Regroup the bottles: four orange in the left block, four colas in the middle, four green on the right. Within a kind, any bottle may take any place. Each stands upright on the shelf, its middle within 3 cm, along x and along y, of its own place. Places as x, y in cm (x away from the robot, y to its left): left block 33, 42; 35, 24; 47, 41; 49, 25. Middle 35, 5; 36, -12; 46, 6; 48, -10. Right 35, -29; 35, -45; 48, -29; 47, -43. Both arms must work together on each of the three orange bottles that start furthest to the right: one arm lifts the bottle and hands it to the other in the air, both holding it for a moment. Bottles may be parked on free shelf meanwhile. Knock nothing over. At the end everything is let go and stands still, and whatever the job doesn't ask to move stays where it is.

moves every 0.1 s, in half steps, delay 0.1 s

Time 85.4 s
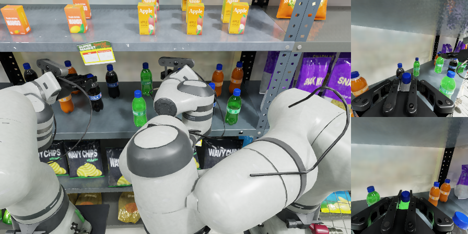C540 R507626479516518597599500483027e496589313 L422626461558517580581500441027e341586317

R520496564501504499490 L528504520500510500490
R516500557 L524504519500508497490
R515500550500502500490 L524504516500508500490
R511500545 L521506516500506500490
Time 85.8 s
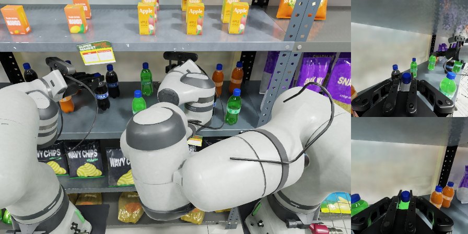C540 R512627491519518596598500480027e493591326 L427627465563517576577500436027e340589324

R511500543501504499490 L521506516500506500490
R509504538 L518506513500506500490
R510504533 L517506512500506500490
R507506527501502501490 L511508509
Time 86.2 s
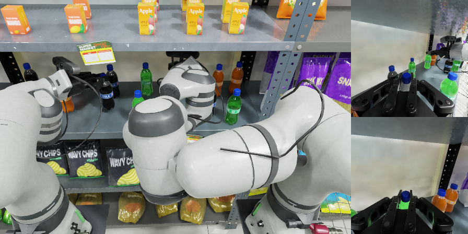C540 R514628499522518596598499478027e492592334 L431629468566517573574500433027e340591328

R505506526 L511508509501504499490
R501502516 L508506506
R501504513 L503508503
R503506509 L500510500
